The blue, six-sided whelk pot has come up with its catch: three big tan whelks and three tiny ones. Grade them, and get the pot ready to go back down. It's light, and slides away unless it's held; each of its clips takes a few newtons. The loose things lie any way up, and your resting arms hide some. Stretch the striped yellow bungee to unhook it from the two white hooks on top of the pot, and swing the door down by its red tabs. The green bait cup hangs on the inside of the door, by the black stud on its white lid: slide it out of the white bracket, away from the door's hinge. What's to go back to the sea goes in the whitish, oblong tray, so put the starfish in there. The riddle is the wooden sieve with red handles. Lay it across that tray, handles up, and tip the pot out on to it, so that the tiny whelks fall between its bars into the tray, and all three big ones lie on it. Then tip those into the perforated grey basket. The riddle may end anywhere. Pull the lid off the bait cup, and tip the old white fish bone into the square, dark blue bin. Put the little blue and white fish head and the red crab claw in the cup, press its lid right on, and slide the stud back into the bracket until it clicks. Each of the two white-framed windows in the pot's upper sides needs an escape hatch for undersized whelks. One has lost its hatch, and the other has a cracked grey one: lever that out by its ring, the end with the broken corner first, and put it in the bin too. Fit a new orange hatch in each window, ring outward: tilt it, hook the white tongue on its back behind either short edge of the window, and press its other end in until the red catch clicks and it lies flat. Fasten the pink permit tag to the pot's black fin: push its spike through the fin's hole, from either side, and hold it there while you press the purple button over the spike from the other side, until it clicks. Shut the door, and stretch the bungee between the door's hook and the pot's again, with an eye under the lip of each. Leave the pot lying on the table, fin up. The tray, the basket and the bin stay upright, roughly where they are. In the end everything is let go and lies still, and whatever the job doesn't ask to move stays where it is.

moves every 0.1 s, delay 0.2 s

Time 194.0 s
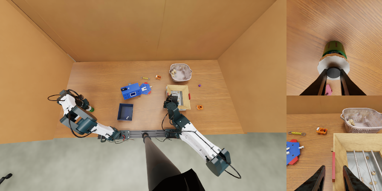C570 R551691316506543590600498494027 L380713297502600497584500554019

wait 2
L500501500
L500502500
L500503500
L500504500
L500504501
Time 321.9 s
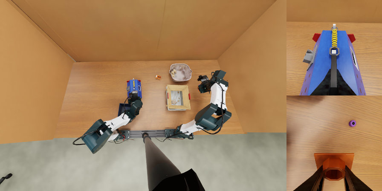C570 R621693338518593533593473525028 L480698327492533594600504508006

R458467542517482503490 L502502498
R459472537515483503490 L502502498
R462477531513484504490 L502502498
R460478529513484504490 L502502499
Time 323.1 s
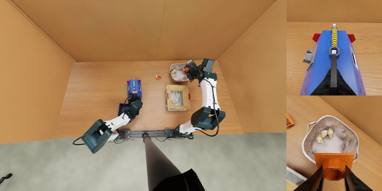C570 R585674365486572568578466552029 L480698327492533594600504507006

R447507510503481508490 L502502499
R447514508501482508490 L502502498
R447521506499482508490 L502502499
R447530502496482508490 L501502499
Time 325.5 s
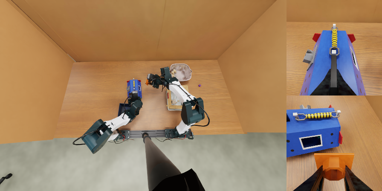C570 R508695348427563527520482596029 L480698327492533594600504507006

R481529486494495501490 L501502499
R485530486493496500490 L501502499
R487529487493497500490 L502502499
R488528488493497500490 L502502499
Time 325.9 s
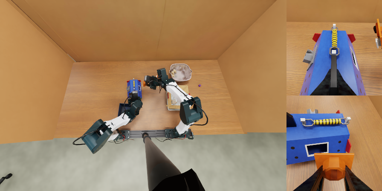C570 R502697347426562524515481597029 L480698327492533594600504507006

R488528488493498500490 L502502499
R488528488493498500490 L502502499
R490528489493498499490 L502502498
R494527490493498499490 L502502499
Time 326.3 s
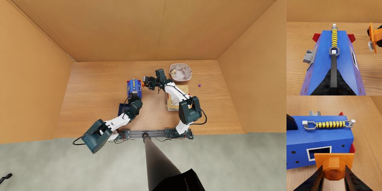C570 R500698346425562523515481597029 L480698327492533594600504507006

R496525491494499499490 L501502499
R496523491494499499490 L501502499
R497523491494499499490 L502502498
R497523491494499499490 L502502498
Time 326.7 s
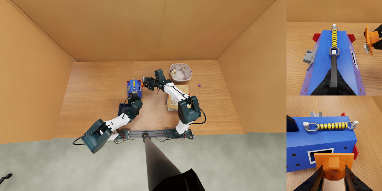C570 R499699346425562523514482597029 L480698327492533594600504507006

R497520492495499499490 L502502499
R498512495497499499490 L501502499
R498504497 L501502499
R499500499 L502502499
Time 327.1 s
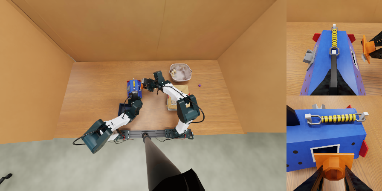C570 R498704343426564519514486598029 L480698327492533594600504507006

L502502498
L502502498
L502502499
L501502499
R499501500500501502490 L501502499
R498504500501502503490 L502502499
R498506499500503504490 L502502499
R498507498498503504490 L502502499
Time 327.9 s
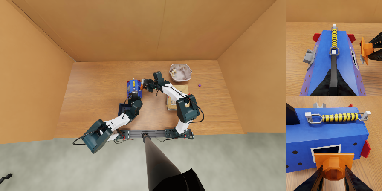C570 R498705344425562521514484598029 L480698327492533594600504507006

R498503498498502503490 L502502499
R499501498498501502490 L502502499
R499500498 L502502499
R499499498 L502502499
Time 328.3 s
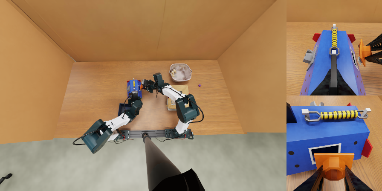C570 R497707344424560523517485597029 L480698327492533594600504507006

R499499499 L502502499
R499499499 L502502499
L502502499
L501502499
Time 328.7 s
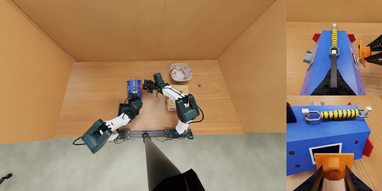C570 R497707344423560523518486597029 L480698327492533594600504507006

L501502499
L502502499
L502502498
L502502498
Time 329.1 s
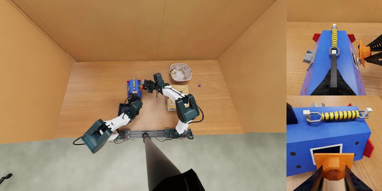C570 R497707343423559522517486597029 L480698327492533594600504507006

L502502499
R498501501 L501502499
R496502501 L501502499
R495503501 L502502499
R494504500 L502502498
R495503501 L502502498
R495503502 L501502499
R497503502 L501502499
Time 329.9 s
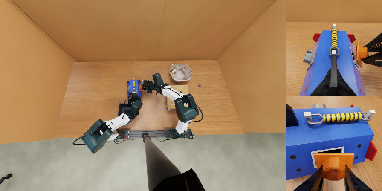C570 R495707343422559522517486598029 L480698327492533594600504507006

R499502503 L501502499
R500501503 L502502498
R500501504 L502502498
R500501503 L501502499
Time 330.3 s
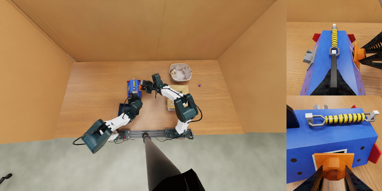C570 R494708343422559521517487598029 L480698327492533594600504507006

R500501504 L501502499
R500501503 L501502499
R500501503 L501502499
R500500503 L501502499
R500499502 L501502499
R500498502 L501502499
R500498502 L501502499
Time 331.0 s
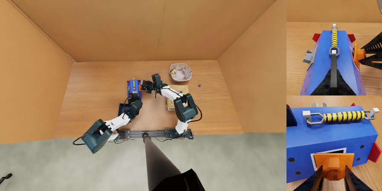C570 R494709343423560522517487598029 L480698327492533594600504507006

R499498502 L501502499
R500497500 L501502499
R500497499 L501502499
R500497497 L501502499
R500497496 L501502499
R500497494 L501502499
R500498493 L501502499
R500498492 L502502499
R500498491 L502502499
R500498491 L501502499
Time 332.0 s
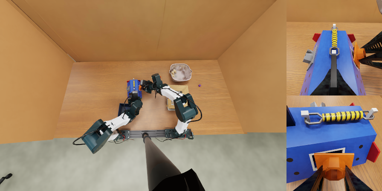C570 R494708343423560523518486597029 L480698327492533594600504507006

R500498491 L501502499
R500498491 L501502499
R500498491 L502502499
R500498492 L502502499
R500498494 L501502499
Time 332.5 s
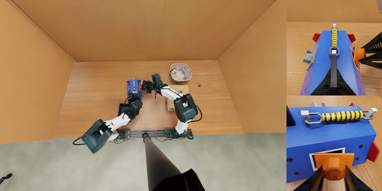C570 R495708343423560523518485597029 L480698327492533594600504507006

R499498496 L501502499
R499498497 L501502499
R499498498 L501502499
R499498499 L501502499
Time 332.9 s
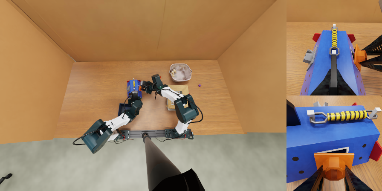C570 R495708342423560523518486597029 L480698327492533594600504507006

R499498499 L501502499
R499498499 L502502499
R499498499 L502502499
R500498500 L501502499
L501502499
L501502499
L501502499
L502502499
R499499500 L502502499
R498499499 L501502499
R497500499498498500490 L501502499
R496500499497495500490 L501502499
R495500500496492500490 L501502499
R493500501496489501490 L501502499
R491501501495487503490 L500502499
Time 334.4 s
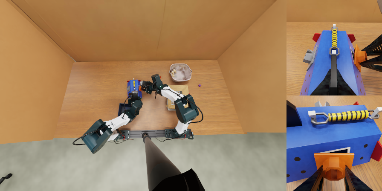C570 R495708341425563519515488598029 L481698327492534594600503507006

R491501501495486504490 L500502499
R490502501495486504490 L500502499
R490502501495485504490 L500502499
R490503501495485504490 L500502499
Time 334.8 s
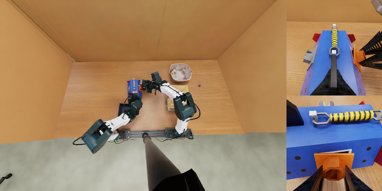C570 R494709342424565509507494600029 L481698327492534594600503507006

R489503501495485505490 L500502499
R490503501497489506490 L500502499
R491503501499492506490 L500502499
R492503500499495505490 L500502499
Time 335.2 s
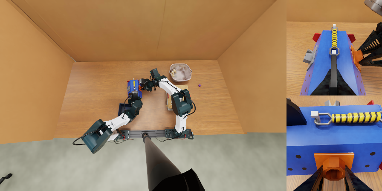C570 R494709342424565496495501600029 L481698327492534594600503507006

R492503500499496504490 L499502499
R493504499499496504490 L499502499
R493504500499496504490 L499502499
R493503499499497503490 L500502499
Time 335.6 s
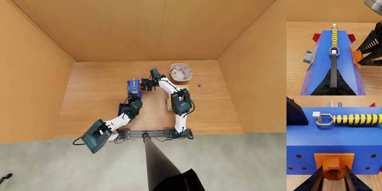C570 R493709342424564495493500600029 L481698327492534594600503507006

R495503499 L500502499
R497503499 L502502499
R497503499 L502502499
R498503499 L502502499
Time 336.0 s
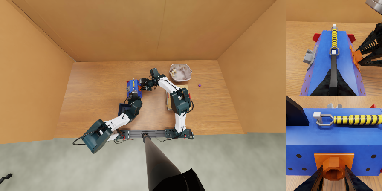C570 R492709342422562493491501600029 L480698327491533594600503509006

R499503499 L503502499
R499503498 L503502499
R499503498 L503502499
R499503498 L503502499
R499503498 L503502499
R499503498 L503502499
R499503498 L503502499
R499502499 L503502499
R499502499 L503502499
R500502499 L503502499
R502500499500500499524 L504502499499503501538
R504498499500500499524 L505501500498504502538
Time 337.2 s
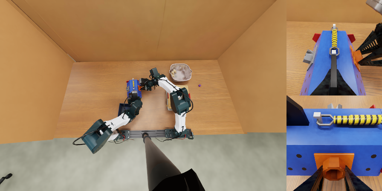C570 R492709342421561492491501600029 L480698327491533594600503509006

R507497501500501499519 L505496501500504501524
R516495508501503499500 L505496501500503500500
R519493510501503499500 L505496501
R520492511501503499500 L505497501
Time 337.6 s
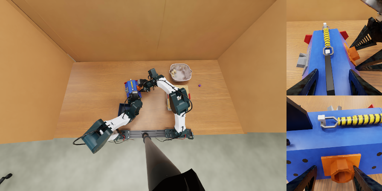C570 R489709340421561490488501599051 L480699326491535593600508506043

R519492511501503499500 L505497501
R517492511502503500500 L504497501
R516492512502504500500 L504497501
R516493511502504500500 L504497501
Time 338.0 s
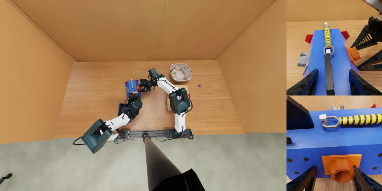C570 R490709339422561489487502599051 L480699326492535593600508506043

R516493511502504500500 L504497501
R516493511502504500500 L504497501
R514493510502503500500 L504497501
R512493509502503500500 L504497501
R509494508503502500500 L503497501
R505494506503502499500 L503497501
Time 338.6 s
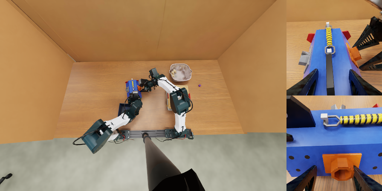C570 R493708340421561489489504599051 L480699326493535593600508505043

R502494504503501499500 L503497501
R501494503 L503497501
R501495502 L503497501
R501497502 L503497501
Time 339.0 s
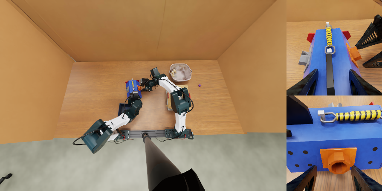C570 R493708341421561490489503599051 L480699326493535593600508505043

R501500502 L503497501
R501502501 L503496501
R500502501 L503497501
L503496501
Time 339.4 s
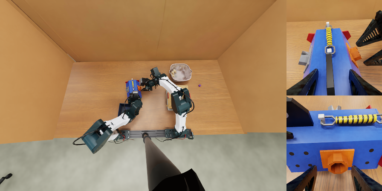C570 R493707341422561491490501599051 L480699326493535593600508505043

L503496501
L503497501
L503492489500500498518
L504488478500500498518
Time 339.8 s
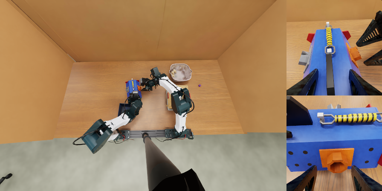C570 R494707341422562491490501599051 L480699326493536593600508505048

R506491500500502501500 L505472476501500497509
R512481499500504501500 L501456483504498496500
R509466494500511501500 L499437498508497492500
R503457488499518501500 L501421510510498488500
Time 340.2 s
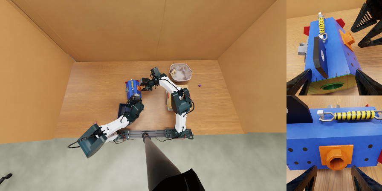C570 R495703342421561494492499600051 L481700316495546589598520496061

R499470488496515500500 L503428514512498486500
R496476486493517500500 L498443516509503488500
R492482483491519499500 L492459517505509492500
R493490483491516498500 L494461515505508493500
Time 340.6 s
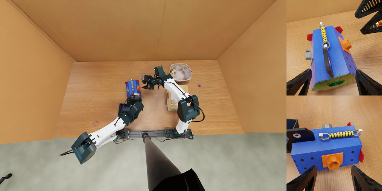C570 R496689341419558509506493600051 L481691317499546589598516492061

R492483485493518499500 L497461514505513495500
R493482486494522500500 L497463516503517496500
R492485483493525499500 L493460519503520496500
R493485483493527500500 L497457519504523496500
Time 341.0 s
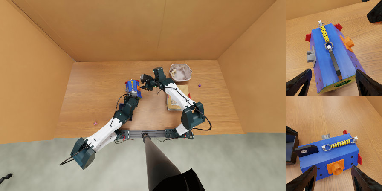C570 R493681337421557522523495597051 L476692320509555583596516479061

R494491486493528500500 L500456519504526497500
R496498488493530499500 L499456519505526498500
R496504489494530499500 L498457521505526499500
R497506490495531499500 L497458521506526500500
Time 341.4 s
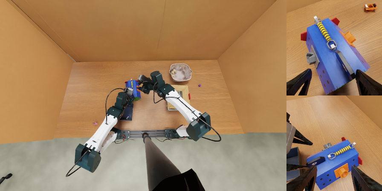C570 R489672330426556538544497590051 L471692323527564572589512457061

R499509491496531500500 L496458523507526501500
R500510492497532500500 L494459524508526502500
R501514493497532500500 L492459526509526502500
R502517493498532500500 L490460527510526503500
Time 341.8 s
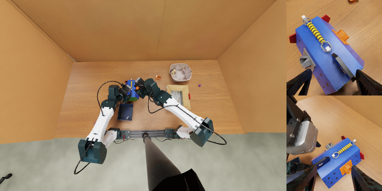C570 R486671325437556554565500576051 L469692325544572554575503434061

R503522493499533500500 L488462528510526504500
R503526492499533500500 L486464528511525505500
R502535492499533500500 L485467529511525505500
R502544493499533499500 L484470529511525506500
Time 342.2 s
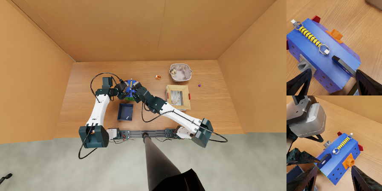C570 R483672320452556568582503557051 L466689328556576533555495417061

R503550492499532498500 L483473530511525506500
R504550491500532498500 L481475530511525507500
R504546505501526499500 L481482529511524507500
R500539520503521501500 L480489528512522507500
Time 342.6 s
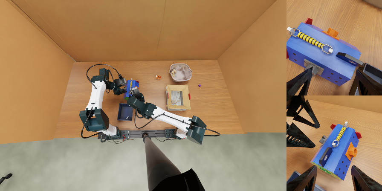C570 R481687316475559577595502530051 L462686332562578509528488405061

R500522521504514501500 L483506523512515507500
R502511513503509500500 L485518518513509507500
R503501510503506500500 L486521513511505507500
R502499508503505500500 L488515508506502506500
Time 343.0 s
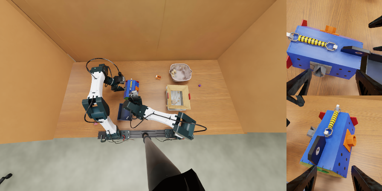C570 R480695318483559579598503520051 L460691336563578501511492401061

R501500508503504500500 L491513509505500506500
R501501507503504500500 L495512510506498506500
R501502505502503499500 L497512509505498506500
R502504503 L497508508504497506500
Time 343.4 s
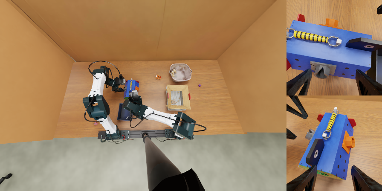C570 R480694320484557581598504517051 L459697336563578501509494401061

R501502502 L498504509504497505500
L499503509504497505500
L499502510504497505500
L499502510503497505500
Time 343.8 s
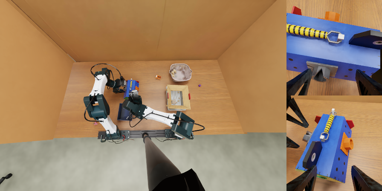C570 R480695320486556582599503516051 L460701336563578501508495400061

L499502510503497505500
L498501510503497505500
L497499510503496505500
L496498510503496505500
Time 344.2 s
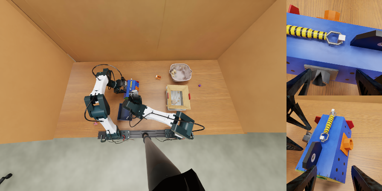C570 R480695320486556582599503516051 L461703336563578501508495400061

L496497509503497505500
L496497509503497505500
L496497510504497505500
L497496508503497504500
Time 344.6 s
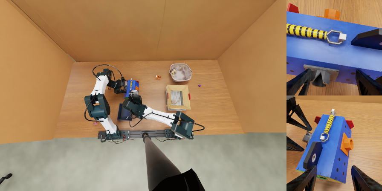C570 R480695320486556582599503516051 L461703337562579502509495401061

L497495505502498503500
L498494503502499502500
L498493504503500501500
L499493504503500501500
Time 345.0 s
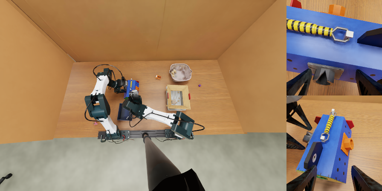C570 R480695320486556582599503516051 L460704337559581503511495401061

L499493504503500500500
L500493504503500500500
L500493503503500500500
L500493503
L500494502
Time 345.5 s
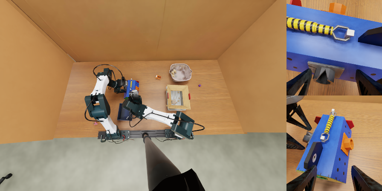C570 R480695320486556582599503516051 L460704337559581503511496401061

L500497502
hold
hold
hold
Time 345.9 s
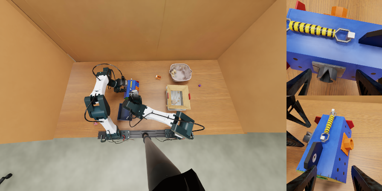C570 R480695320486556582599503516051 L460702338559581505511498401061

hold
R500486500499500500485
R500471500499500500485
R499464500500500502492
R494459501501503503500
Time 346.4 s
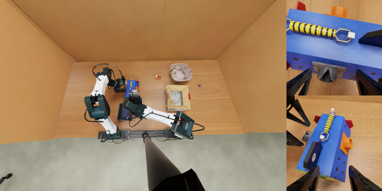C570 R481693320487558580599500516037 L460702338559581505511498401061

R492457500501505503500
R481465501501511504500
R485484501502510502500
R489500499502507502500
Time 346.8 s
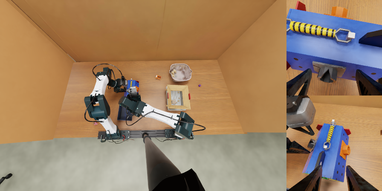C570 R479679321491560580599500511036 L460702338559581505511498401061

R497502496502503500500
R499496496503502501500
R499494496503501500500
R499496496
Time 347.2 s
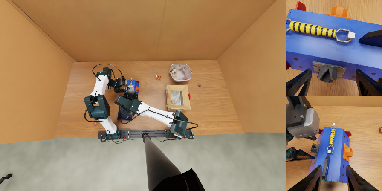C570 R476681322495560580600502505036 L460702338559581505511498401061

R499497496
R500497498
R501498499
hold
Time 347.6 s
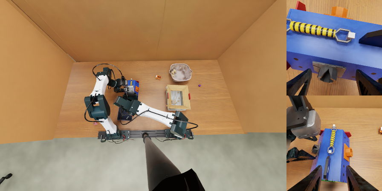C570 R476680321495558581600501505036 L460702338559581505511498401061

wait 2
R499505500500501500500
R498511501500502500500
R496517503500504500500
R494522504500504499500
